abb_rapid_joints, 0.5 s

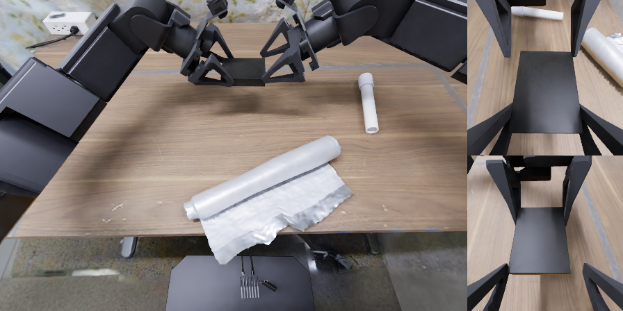R joints -72 33 77 -75 -76 49 37, 603 -39 135, 0 79 -61, 100 -2 -2, 82. L joints 53 -23 -42 71 73 -61 -66, 597 40 123, -2 -79 -61, -100 3 0, 65. Torso joints 68. Base. Camera 219 25 412, 51 1 -86, 1 -100 0
T_ROB_R: MoveAbsJ [-72.4,33.1,77.1,-74.5,-75.6,49.0,37.4], vmax, fine, tool0;
T_ROB_R: g_MoveTo 81.7;
T_ROB_L: MoveAbsJ [53.3,-23.4,-41.9,71.3,72.8,-60.7,-66.4], vmax, fine, tool0;
T_ROB_L: g_MoveTo 65.4;
Set_torso [67.9];
Set_base [0.0,0.0,0.0];

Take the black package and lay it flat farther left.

T_ROB_R: MoveAbsJ [-73.1,39.9,78.2,-81.4,-82.3,35.9,43.7], vmax, fine, tool0;
T_ROB_R: g_MoveTo 82.5;
T_ROB_L: MoveAbsJ [51.2,-29.9,-38.8,71.2,72.7,-60.8,-65.0], vmax, fine, tool0;
T_ROB_L: g_MoveTo 58.2;
Set_base [0.0,0.1,0.0];
